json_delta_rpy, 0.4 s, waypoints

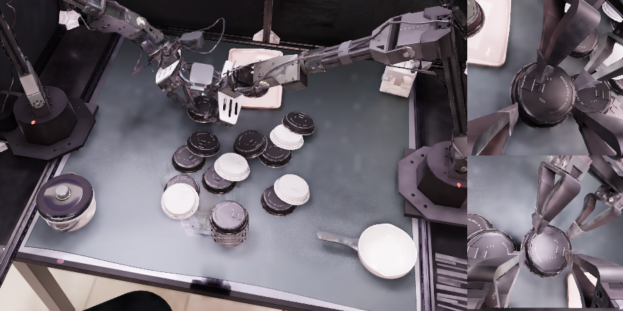R 97 93 71, 19 63 -76, 95 8 31, 54. L 114 133 69, -20 -61 -77, -94 -11 33, 54. Camera -718 -121 982, 59 11 -80, 18 -98 0

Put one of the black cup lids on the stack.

{"right": {"position": {"x": 3.1, "y": -5.5, "z": 24.0}, "rotation": {"roll": 1.2, "pitch": -0.4, "yaw": -1.5}}, "left": {"position": {"x": -20.2, "y": -11.9, "z": 20.0}, "rotation": {"roll": -1.2, "pitch": -1.2, "yaw": -2.8}}}
